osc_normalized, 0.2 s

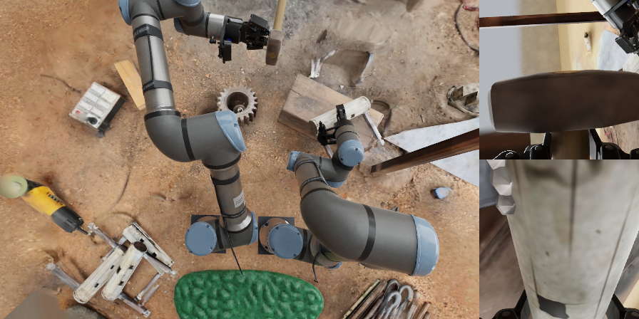R 508 -405 186, 73 -20 -66, 68 34 65, 71. L 649 -93 469, -15 -99 -5, 6 5 -100, 37. Camera 98 3 1133, 21 2 -98, 2 -100 -1

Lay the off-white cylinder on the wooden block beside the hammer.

[-0.001, 0.000, -0.007, 0.000, 0.000, 0.000, 0.32, 0.000, 0.000, 0.000, 0.000, 0.000, 0.000, 1.00]
